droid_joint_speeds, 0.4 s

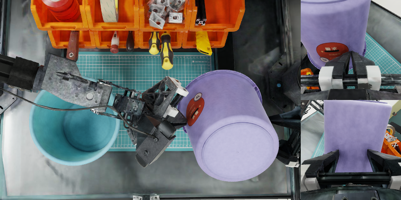R joints 92 -8 66 -81 95 104, -148 -270 198, 14 99 -2, 72 -9 69, 61. L joints -14 11 7 10 22 28, -122 -79 202, -14 -76 -64, -68 54 -50, 0. Camera -181 4 782, 18 -3 -98, -1 -100 2

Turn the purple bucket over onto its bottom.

[0.00, 0.02, 0.00, 0.01, 0.01, -1.66, 0.01, 0.00, -0.01, 0.01, -0.03, 0.00, 1.77, 1.00]
